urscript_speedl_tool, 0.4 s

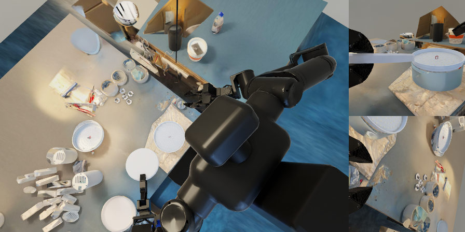R 67 1003 295, -82 57 4, 5 0 100, 41. L -155 979 -112, -12 35 93, 2 94 -35, 15. Camera 1140, 0 98 20, 100 0 0

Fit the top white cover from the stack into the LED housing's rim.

speedl(in_tool([0.000, 0.000, 0.000, 0.00, 0.00, 0.00]), a=5) # right
rq_move(153) # right
speedl(in_tool([0.172, -0.071, 0.168, -0.02, 0.94, 0.29]), a=5) # left
rq_move(254) # left
